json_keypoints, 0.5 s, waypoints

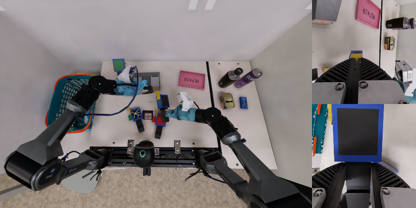R 237 -70 126, 24 70 -67, 22 -71 -67, 36. L 325 5 198, 23 -71 -66, 0 -68 73, 0. Camera 111 -27 698, 28 1 -96, 1 -100 -1
{"right": {"points": [207.9, -154.7, 205.9, 230.7, -50.4, 144.3, 242.7, -90.1, 107.0]}, "left": {"points": [297.6, 91.0, 277.1, 325.0, -1.6, 205.1, 325.0, 12.0, 190.4]}}

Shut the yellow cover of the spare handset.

{"right": {"points": [207.9, -154.7, 205.8, 234.6, -63.2, 132.3, 238.9, -77.4, 118.9]}, "left": {"points": [324.8, 76.8, 260.7, 350.5, -16.1, 188.5, 350.6, -2.5, 173.8]}}
